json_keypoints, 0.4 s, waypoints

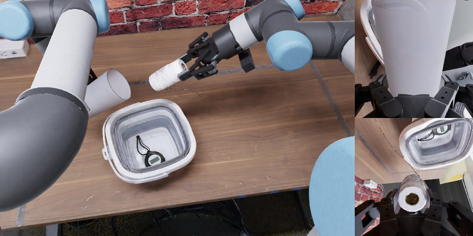R 551 10 290, 3 81 -59, -99 10 8, 47. L 541 263 207, -54 -36 -76, -84 30 45, 77. Camera 22 110 875, 54 -9 -84, -16 -99 0
{"right": {"points": [547.0, -86.3, 360.8, 583.8, 7.1, 287.1, 517.6, 13.6, 292.4]}, "left": {"points": [605.2, 305.3, 298.4, 499.9, 277.3, 228.5, 581.4, 248.1, 184.7]}}

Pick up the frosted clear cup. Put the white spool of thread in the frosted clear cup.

{"right": {"points": [544.7, -46.6, 375.3, 558.3, 58.8, 318.1, 531.5, 58.9, 318.2]}, "left": {"points": [601.4, 290.5, 309.5, 517.6, 263.6, 223.1, 566.9, 250.1, 198.2]}}
